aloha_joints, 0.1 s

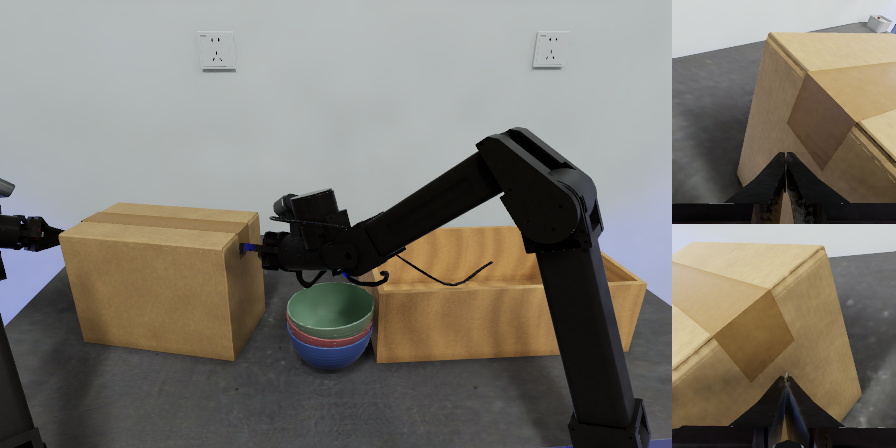R joints 48 112 72 20 7 24, 401 103 173, 71 61 -34, 50 -78 -37, 0. L joints 37 142 138 -81 70 70, 494 463 176, 57 -74 -36, -70 -67 26, 0. Camera -326 29 521, 92 -7 -38, -7 -100 0
[0.649, 2.478, 2.416, -1.407, 1.224, 1.215, 0.00, 0.838, 1.947, 1.257, 0.356, 0.124, 0.423, 0.00]

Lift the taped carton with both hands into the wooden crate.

[0.612, 2.511, 2.448, -1.423, 1.269, 1.233, 0.00, 0.839, 2.023, 1.328, 0.401, 0.142, 0.386, 0.00]
